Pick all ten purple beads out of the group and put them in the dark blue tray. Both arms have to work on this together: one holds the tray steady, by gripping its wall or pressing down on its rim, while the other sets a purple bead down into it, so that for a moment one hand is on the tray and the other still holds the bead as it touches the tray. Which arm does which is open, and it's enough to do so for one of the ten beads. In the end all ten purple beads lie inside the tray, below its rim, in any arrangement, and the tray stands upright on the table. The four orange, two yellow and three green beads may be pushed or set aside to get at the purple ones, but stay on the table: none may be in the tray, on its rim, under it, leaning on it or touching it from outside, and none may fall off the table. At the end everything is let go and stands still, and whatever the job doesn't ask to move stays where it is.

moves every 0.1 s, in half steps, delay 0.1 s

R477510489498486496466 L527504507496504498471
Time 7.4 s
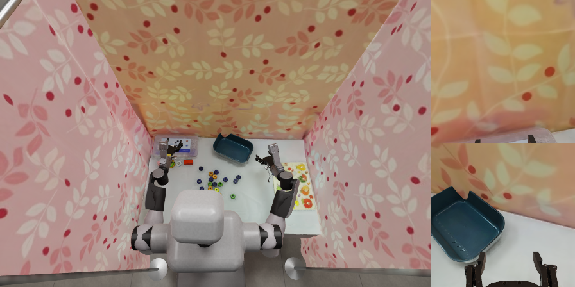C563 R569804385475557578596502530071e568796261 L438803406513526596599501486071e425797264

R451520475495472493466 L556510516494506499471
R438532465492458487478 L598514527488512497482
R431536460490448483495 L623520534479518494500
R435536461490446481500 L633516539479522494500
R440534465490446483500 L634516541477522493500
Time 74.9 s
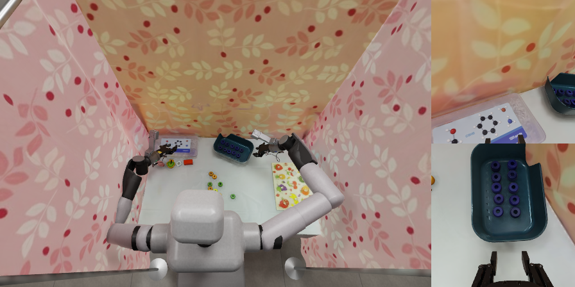C563 R559808391456587524548500588036e610725301 L437804397545556570589480459041e385774273

done
